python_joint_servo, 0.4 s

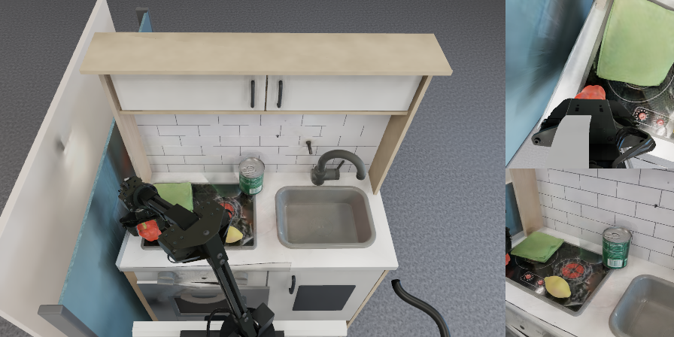R joints 42 20 11 1 59 21, 260 225 53, 1 1 -100, 32 -95 0, 47. Camera -200 8 857, 61 -4 -79, -5 -100 1
arm.servo_j([0.732, 0.352, 0.197, 0.014, 1.033, 0.370])
arm.gripper.move(0.047)

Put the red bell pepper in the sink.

arm.servo_j([0.731, 0.354, 0.202, 0.013, 1.032, 0.375])
arm.gripper.move(0.030)
